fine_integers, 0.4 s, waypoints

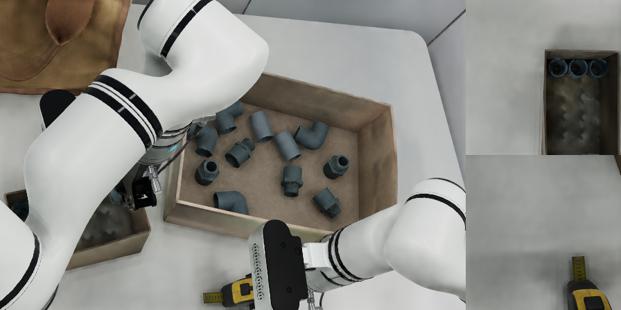R 260 -115 46, 2 16 -99, 100 -1 2, 32. L 376 64 139, 0 0 -100, 98 20 0, 24. Camera 127 190 855, 35 -32 -88, -13 -95 29
25991,-11456,4577,-21551,-21422,-1957,3195,37553,6355,13891,-19886,-24264,-29,2373

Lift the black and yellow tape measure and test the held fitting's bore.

25977,-11473,4609,-21543,-21454,-1906,4616,37553,6355,8891,-19862,-24299,-62,0
